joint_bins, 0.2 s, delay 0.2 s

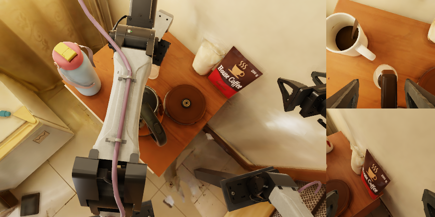R joints -20 50 60 -44 -16 -10, 274 -277 305, 84 0 -54, -1 -100 -1, 90. L joints -19 121 113 -51 10 17, 489 28 179, 41 -33 -85, -63 -78 0, 49. Camera 183 127 710, 21 -16 -97, -23 -97 11

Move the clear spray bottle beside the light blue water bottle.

128 128 128 128 128 128 255 128 127 127 129 128 128 0
